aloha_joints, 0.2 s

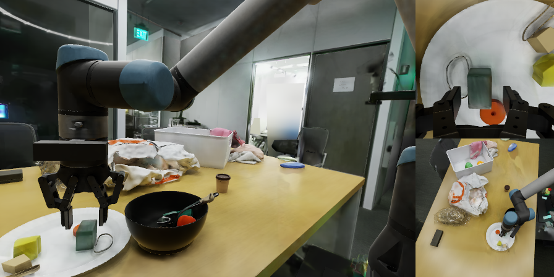R joints -159 -64 104 -130 -90 -126, 500 338 57, 0 0 -100, 54 84 0, 46. Camera 103 481 271, 62 -77 -13, -77 -63 7
[-2.771, -1.117, 1.814, -2.272, -1.571, -2.200, 0.54]

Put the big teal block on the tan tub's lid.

[-2.772, -1.104, 1.825, -2.290, -1.569, -2.200, 0.54]
